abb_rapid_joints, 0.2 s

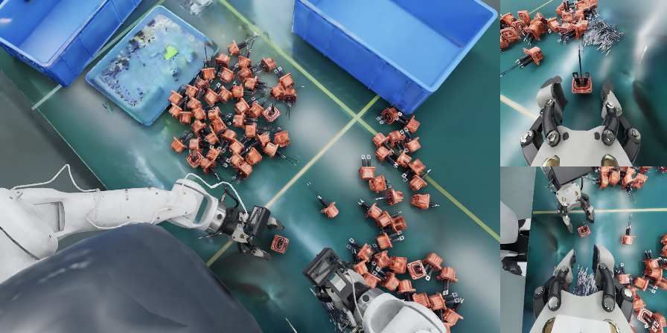R joints -61 -38 52 -109 -35 -51 47, 330 -97 154, 0 74 -67, 100 0 0, 31. L joints 87 -63 -53 -90 84 -28 6, 316 5 41, 39 -86 -34, -91 -41 0, 66. Camera 198 -28 1040, 21 21 -96, 70 -71 0
T_ROB_R: MoveAbsJ [-61.3,-37.5,51.7,-109.4,-35.4,-51.1,46.7], vmax, fine, tool0;
T_ROB_R: g_MoveTo 31.1;
T_ROB_L: MoveAbsJ [87.2,-63.5,-52.7,-89.6,84.2,-28.4,5.9], vmax, fine, tool0;
T_ROB_L: g_MoveTo 65.8;

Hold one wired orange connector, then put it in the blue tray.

T_ROB_R: MoveAbsJ [-61.4,-37.6,51.8,-109.4,-35.5,-51.0,46.7], vmax, fine, tool0;
T_ROB_R: g_MoveTo 30.1;
T_ROB_L: MoveAbsJ [85.4,-65.5,-51.7,-86.3,85.3,-28.1,6.9], vmax, fine, tool0;
T_ROB_L: g_MoveTo 58.4;
